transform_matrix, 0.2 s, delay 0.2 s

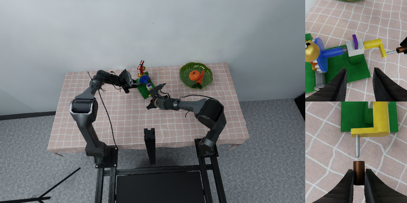R 292 -27 83, 48 18 -86, 45 -89 6, 13. L 385 89 163, 16 -75 -64, -98 -21 0, 29. Camera -187 8 1011, 46 -2 -89, -8 -100 -2
right matrix: 0.755 0.447 0.480 0.292 0.412 -0.893 0.184 -0.027 0.511 0.059 -0.858 0.083; gripper: 0.013
left matrix: 0.137 -0.977 0.163 0.385 -0.624 -0.212 -0.752 0.089 0.770 0.001 -0.638 0.163; gripper: 0.029

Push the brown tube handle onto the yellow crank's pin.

right matrix: 0.755 0.446 0.482 0.293 0.411 -0.893 0.183 -0.025 0.512 0.060 -0.857 0.084; gripper: 0.000
left matrix: 0.136 -0.977 0.163 0.385 -0.624 -0.212 -0.752 0.089 0.769 0.001 -0.639 0.163; gripper: 0.030
